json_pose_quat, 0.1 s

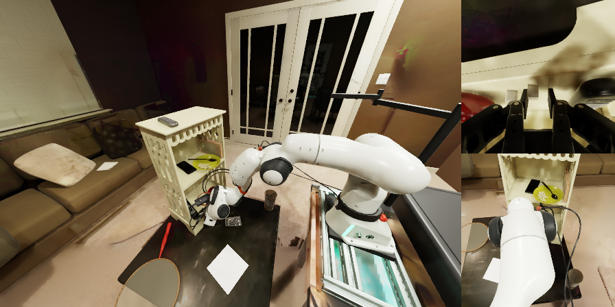R 749 43 112, 67 -33 -67, 44 90 0, 30. Camera 255 553 967, 40 -76 -51, -90 -44 -4
{"arm": {"position": [0.749, 0.043, 0.112], "rotation": [0.397, 0.205, 0.890, -0.091], "gripper": 0.030}}

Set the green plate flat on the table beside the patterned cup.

{"arm": {"position": [0.747, 0.042, 0.116], "rotation": [0.398, 0.204, 0.890, -0.092]}}
